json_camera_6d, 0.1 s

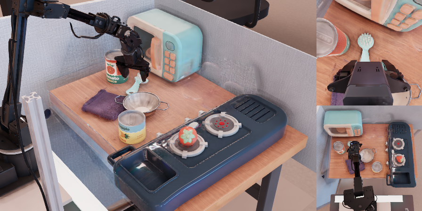R -63 -86 1135, 14 59 80, 92 21 -32, 48. Camera 648, 0 -82 -58
{"arm": {"position": [-0.063, -0.086, 1.135], "rotation": [0.357, -0.779, 0.516, 0.924, 0.213, -0.318], "gripper": 0.048}}

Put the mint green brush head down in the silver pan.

{"arm": {"position": [-0.067, -0.091, 1.141], "rotation": [0.345, -0.784, 0.516, 0.928, 0.203, -0.312], "gripper": 0.047}}
